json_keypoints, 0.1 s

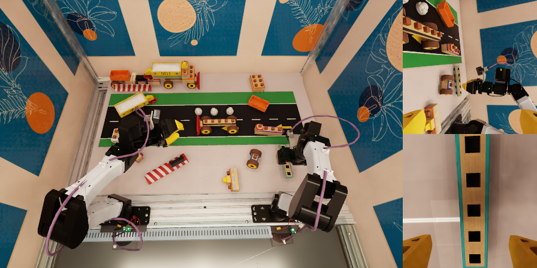R 204 -378 65, 18 0 -98, -3 -100 -1, 65. L 266 84 221, 39 -90 -20, -9 -25 96, 77. Camera -166 -1 943, 50 -1 -87, -1 -100 0
{"right": {"points": [182.4, -378.6, 183.4, 205.6, -335.9, 65.8, 203.3, -420.5, 65.1]}, "left": {"points": [219.3, 191.3, 245.2, 261.8, 71.2, 267.9, 270.4, 95.8, 174.4]}}

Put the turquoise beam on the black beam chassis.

{"right": {"points": [184.6, -379.5, 179.9, 213.5, -336.8, 63.5, 213.6, -421.8, 63.3]}, "left": {"points": [219.3, 191.3, 245.3, 261.8, 71.0, 268.4, 270.5, 96.0, 173.9]}}
